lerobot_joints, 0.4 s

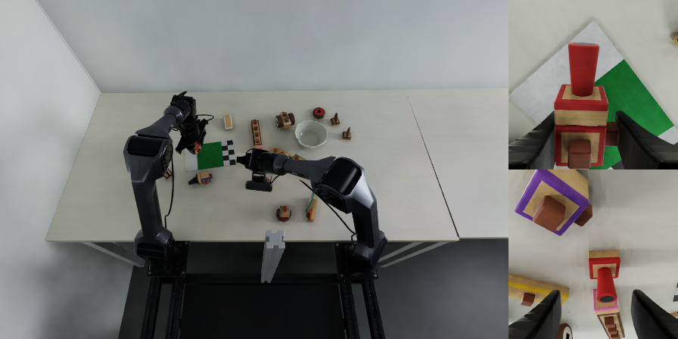R joints 57 117 -76 -35 41 -96, 334 5 69, 49 -2 -87, 10 99 3, 53. L joints -8 121 -89 2 63 -67, 405 256 67, 0 2 -100, 85 -53 -1, 42. Camera -170 16 934, 48 1 -88, 2 -100 0
{"right_j1.pos": 57.0, "right_j2.pos": 117.3, "right_j3.pos": -75.9, "right_j4.pos": -34.8, "right_j5.pos": 41.4, "right_j6.pos": -96.0, "right_grip.pos": 53, "left_j1.pos": -8.5, "left_j2.pos": 121.1, "left_j3.pos": -88.9, "left_j4.pos": 1.7, "left_j5.pos": 63.0, "left_j6.pos": -66.7, "left_grip.pos": 42}

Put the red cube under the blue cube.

{"right_j1.pos": 58.1, "right_j2.pos": 119.4, "right_j3.pos": -77.5, "right_j4.pos": -35.7, "right_j5.pos": 41.7, "right_j6.pos": -98.0, "right_grip.pos": 54, "left_j1.pos": -8.5, "left_j2.pos": 121.1, "left_j3.pos": -88.9, "left_j4.pos": 1.7, "left_j5.pos": 63.0, "left_j6.pos": -66.7, "left_grip.pos": 0}
